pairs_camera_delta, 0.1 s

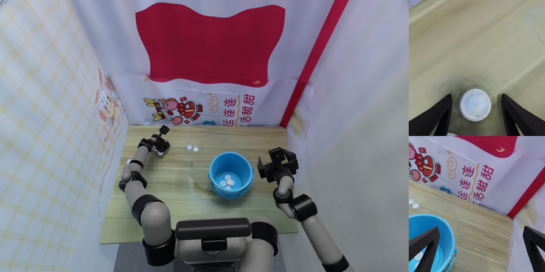R 253 73 846, -11 -59 80, 93 -34 -13, 89. L -235 46 1353, 35 7 94, 80 51 -33, 53. Camera 1179, -1 -54 -84

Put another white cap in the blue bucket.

L: position x=+1 y=+1 z=+4 rotation rx=-0.1 ry=-0.1 rz=-0.1 grip=-12
